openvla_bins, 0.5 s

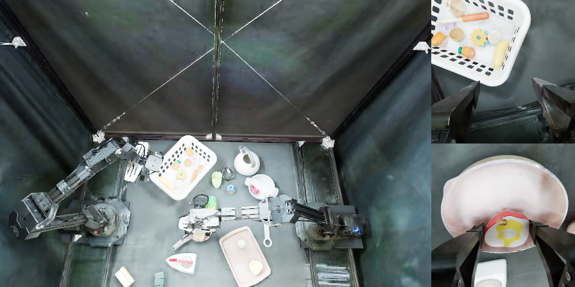R -70 387 1173, 5 52 85, 99 7 -10, 49. L -256 105 1059, 31 42 85, -26 90 -35, 62. Camera 1247, 3 -45 -89

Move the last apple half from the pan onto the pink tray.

170 138 94 128 120 113 176 128 128 128 128 128 128 255
